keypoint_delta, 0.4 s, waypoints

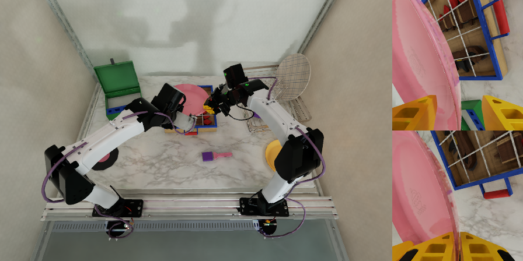R 56 625 478, -64 73 22, 65 68 -34, 3. L -66 620 434, 23 79 56, -32 61 -72, 38. Camera 854, 2 86 51, 100 -2 0

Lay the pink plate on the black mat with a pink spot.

R500500500503502499497496502 L500500500509484519492516481
